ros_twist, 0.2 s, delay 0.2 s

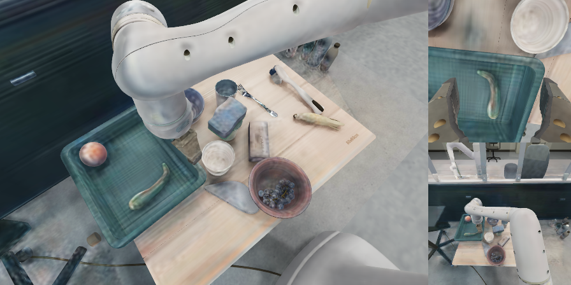R 597 153 150, 0 0 -100, -99 -12 0, 105. Camera 369 239 617, 34 -30 -89, -65 -76 0

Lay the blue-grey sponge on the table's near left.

twist: {linear: {x: 0.006, y: -0.270, z: -0.013}, angular: {x: 0.00, y: -0.02, z: 0.19}}
gripper: {position: 0.106}
